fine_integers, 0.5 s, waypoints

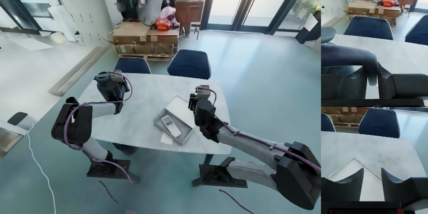R 347 -162 218, 99 -1 -10, 0 -100 2, 38. L 493 290 197, 99 10 -3, 11 -99 3, 18. Camera -97 -16 744, 58 7 -81, 6 -100 -4
34743,-16167,21770,23166,217,20907,3760,49295,29010,19748,-22121,-1534,-21551,1773

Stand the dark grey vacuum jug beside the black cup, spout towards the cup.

34736,-16140,21777,23164,243,20911,3782,47261,40916,18288,-21857,-2135,-21332,0
